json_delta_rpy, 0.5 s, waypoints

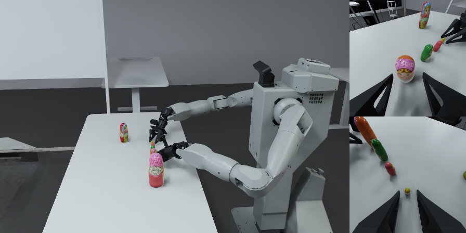R 711 -222 24, 46 65 -61, 82 -57 0, 39. L 696 37 46, 65 -59 -47, -67 -74 0, 68. Base. Camera 737 1763 911, -8 -94 -34, -100 8 0

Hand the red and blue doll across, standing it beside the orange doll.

{"right": {"position": {"x": 14.9, "y": -37.1, "z": 40.3}, "rotation": {"roll": 1.7, "pitch": -1.2, "yaw": -6.0}, "grip": 0.63}, "left": {"position": {"x": -31.9, "y": 11.5, "z": 21.1}, "rotation": {"roll": 0.6, "pitch": 0.0, "yaw": 0.7}}}
